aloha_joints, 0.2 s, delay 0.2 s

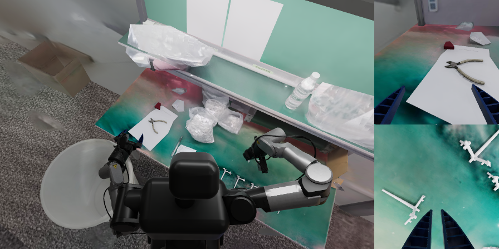R joints 60 -114 -52 -119 76 -61 -78, 279 -370 74, -2 6 -100, -25 97 6, 13. L joints 9 13 27 -120 -114 -50 -42, 434 313 82, 92 -28 -27, -29 -96 0, 102. Camera -96 1 1185, 48 -1 -88, 0 -100 1
[0.151, 0.230, 0.479, -2.094, -1.988, -0.878, -0.740, 1.00, 1.054, -1.986, -0.903, -2.069, 1.322, -1.065, -1.359, 0.13]

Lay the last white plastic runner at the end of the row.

[0.151, 0.230, 0.479, -2.094, -1.988, -0.878, -0.740, 1.00, 1.084, -2.016, -0.904, -1.925, 1.285, -1.068, -2.207, 0.12]
